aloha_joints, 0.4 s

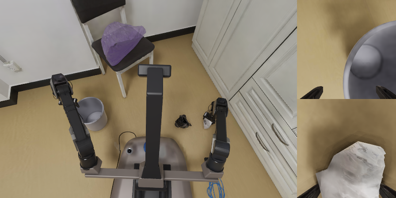R joints -18 176 -125 10 8 19, 354 -496 12, 1 -1 -100, -58 -81 0, 74. L joints 38 137 -97 28 -20 34, 339 585 272, 0 -6 -100, -1 -100 6, 75. Camera -182 17 1347, 49 1 -87, 2 -100 0
[0.655, 2.390, -1.689, 0.480, -0.349, 0.601, 0.78, -0.315, 3.080, -2.186, 0.176, 0.146, 0.337, 0.77]

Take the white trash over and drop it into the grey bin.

[0.656, 2.390, -1.689, 0.480, -0.350, 0.601, 0.79, -0.318, 3.011, -2.069, 0.122, 0.148, 0.334, 0.34]
